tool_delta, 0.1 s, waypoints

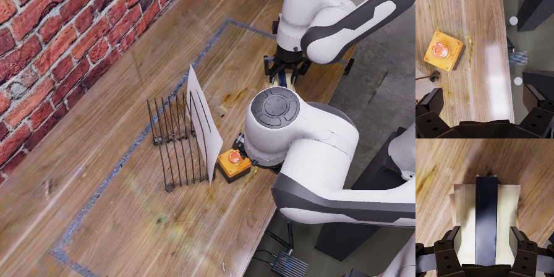R 227 862 766, 0 100 0, 100 0 1, 52. L 125 754 410, 8 97 23, 84 6 -55, 85. Camera 996, 0 84 54, 100 0 0

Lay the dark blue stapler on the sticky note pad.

R500500485499500500501 L499501499500500500500
